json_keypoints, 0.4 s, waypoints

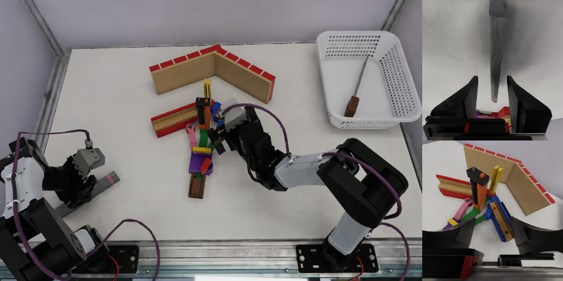R 352 -36 96, 87 43 -24, 48 -85 21, 88. L 171 357 54, 30 -40 -87, 79 61 -1, 48. Camera -177 -14 929, 50 3 -87, 0 -100 -3
{"right": {"points": [247.5, -87.7, 125.1, 325.6, 10.3, 84.6, 377.9, -81.6, 107.8]}, "left": {"points": [134.8, 404.6, 158.0, 197.8, 377.4, 53.9, 144.1, 336.0, 54.3]}}

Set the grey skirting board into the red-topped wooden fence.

{"left": {"points": [137.7, 406.1, 151.3, 200.9, 379.0, 47.2, 146.7, 337.2, 47.6]}}
